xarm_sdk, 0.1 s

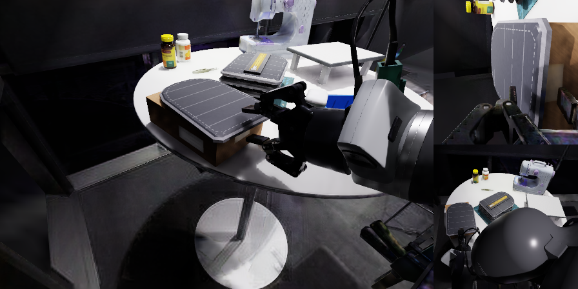R 507 290 76, 94 13 -33, -32 -4 -94, 50. Camera 289 508 273, 64 -44 -63, -54 -84 4
arm.set_servo_cartesian([507.0, 289.7, 76.4, -109.1, 0.1, -81.8])
arm.set_gripper_position(485)

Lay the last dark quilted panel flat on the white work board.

arm.set_servo_cartesian([506.6, 287.6, 77.4, -109.1, -0.1, -81.9])
arm.set_gripper_position(443)
